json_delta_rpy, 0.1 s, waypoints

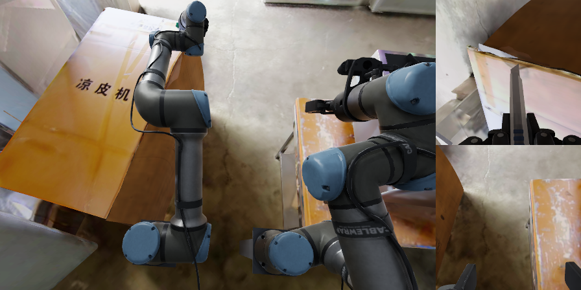R 376 -286 521, 47 -2 -88, -1 -100 1, 88. L 1000 245 257, 57 36 -74, -82 22 -53, 20. Camera 10 6 1052, 41 1 -91, 7 -100 2

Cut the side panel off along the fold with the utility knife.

{"left": {"position": {"x": 6.9, "y": -1.7, "z": -9.6}, "rotation": {"roll": 0.1, "pitch": -0.1, "yaw": 0.6}, "grip": 0.00}}
